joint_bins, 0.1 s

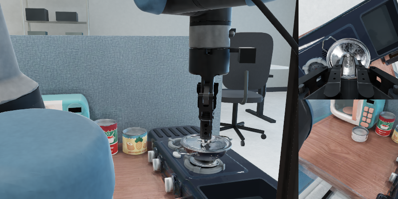R joints -242 -100 132 -122 -90 53, 284 -256 123, 0 0 -100, -91 42 0, 20. Camera -211 -50 287, 96 -18 -20, -18 -98 0

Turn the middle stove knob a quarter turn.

128 127 127 131 128 128 59
